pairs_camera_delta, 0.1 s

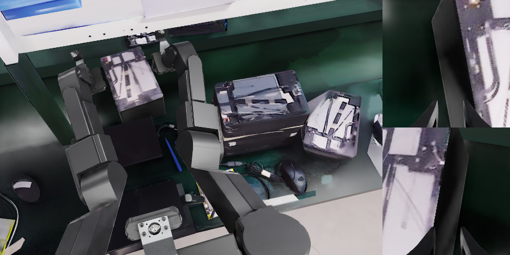R -119 -209 1154, -52 12 85, 79 -30 53, 23. L -305 -140 1113, 19 -2 98, 92 -35 -19, 23. Base. Camera 992, 0 -50 -87

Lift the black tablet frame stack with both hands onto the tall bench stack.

R: position x=+3 y=-1 z=+1 rotation rx=+0.1 ry=+0.4 rz=-0.1 grip=+1 | L: position x=+0 y=+0 z=+0 grip=+1 | base forward=+0 left=+0 turn_left=+0.0
